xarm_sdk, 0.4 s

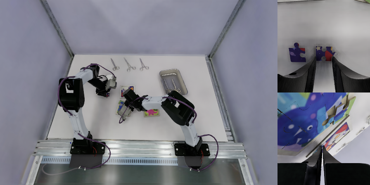R 343 72 14, 48 41 -77, 33 73 60, 0. L 369 245 19, 0 -49 -87, -100 -1 1, 29. Camera -176 0 942, 52 1 -86, 2 -100 0
right.set_servo_cartesian([342.7, 72.1, 14.0, 142.2, 12.4, 145.9])
right.set_gripper_position(0)
left.set_servo_cartesian([369.0, 245.4, 18.8, 179.6, -29.3, -89.3])
left.set_gripper_position(292)

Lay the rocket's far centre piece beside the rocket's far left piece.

right.set_servo_cartesian([338.8, 72.0, 11.1, 143.0, 11.7, 146.9])
left.set_servo_cartesian([366.3, 245.6, 17.5, 178.9, -29.3, -89.3])
left.set_gripper_position(180)
